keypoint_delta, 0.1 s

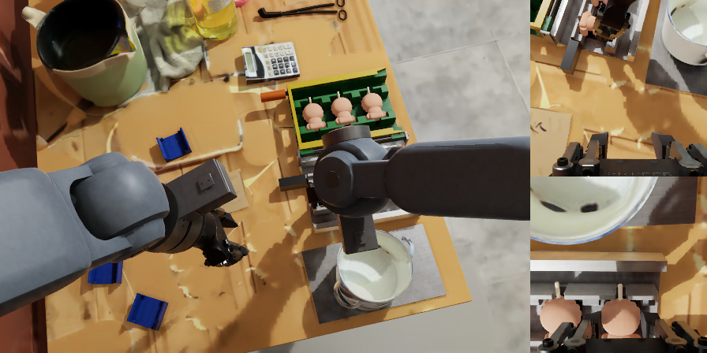R 54 844 280, -4 97 25, -99 0 -17, 36. L -91 731 177, 28 95 12, 40 -1 -92, 43. Camera 868, -7 93 35, 100 7 0

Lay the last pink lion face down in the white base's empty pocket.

R500501500515500503485500497 L500500500498500504502500495
